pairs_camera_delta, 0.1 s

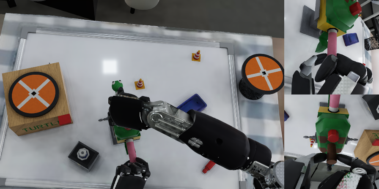R -41 38 760, -22 -10 97, -95 26 -19, 17, tips 17 26 146, -1 66 139, -6 41 89, -15 37 86, -37 37 81. L -21 166 794, 32 -49 81, 74 -40 -54, 18, tips 40 26 134, 55 68 123, 45 47 85, 53 47 79, 68 35 63. Camera 881, 8 -39 -92

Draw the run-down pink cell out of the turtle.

R: position x=+0 y=+0 z=+0 rotation rx=+0.0 ry=+0.1 rz=+0.0 grip=-17 thumb thumb_x=+0 thumb_y=+0 thumb_z=+0 index index_x=+0 index_y=+0 index_z=+0 | L: position x=+4 y=+12 z=-4 rotation rx=-0.4 ry=+0.3 rz=-0.1 grip=-18 thumb thumb_x=+0 thumb_y=+0 thumb_z=+0 index index_x=+0 index_y=+0 index_z=+0
